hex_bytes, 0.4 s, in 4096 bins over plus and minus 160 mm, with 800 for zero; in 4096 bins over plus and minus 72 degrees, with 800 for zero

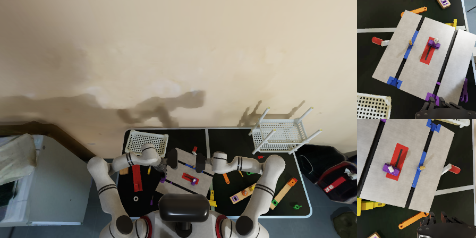R 205 1148 362, 8 96 27, 5 -27 96, 18. L -74 1140 306, 16 99 1, -2 1 -100, 13. Camera 1329, 0 87 50, 100 0 0

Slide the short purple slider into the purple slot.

55388F8CF8018BA8E2B4AAD38668157FF7C4765B0F
